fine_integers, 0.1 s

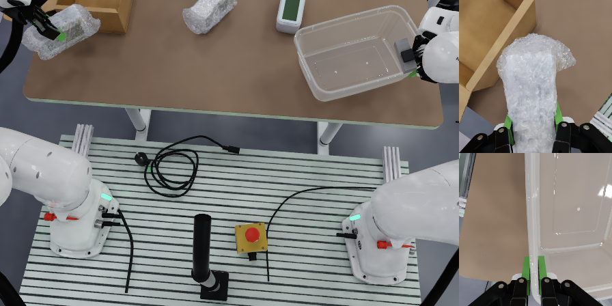R 381 -463 89, 16 7 -98, 91 37 18, 13. L 396 488 129, 21 -23 -95, -74 -67 0, 48. Camera -217 -9 948, 35 2 -94, 8 -100 1
38138,-46303,8898,16931,25191,2227,1257,39617,48765,12904,27273,-12057,4355,4783

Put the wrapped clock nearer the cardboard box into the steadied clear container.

38138,-46302,8918,16920,25210,2227,3,39292,48596,15681,27312,-12036,4279,705
